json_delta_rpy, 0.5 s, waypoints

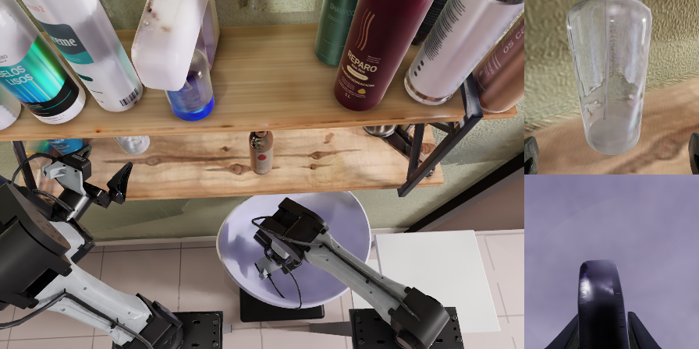R 227 -37 -470, 13 -10 -99, 87 50 6, 27. L 344 371 74, 91 -40 -13, -41 -91 -2, 98. Camera 12 50 783, 38 -1 -93, -2 -100 0

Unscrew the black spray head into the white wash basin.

{"right": {"position": {"x": -0.7, "y": -15.6, "z": -14.2}, "rotation": {"roll": -3.2, "pitch": -1.1, "yaw": 0.2}, "grip": 0.00}, "left": {"position": {"x": 0.2, "y": 7.2, "z": -0.4}, "rotation": {"roll": -1.5, "pitch": 0.8, "yaw": 0.9}}}
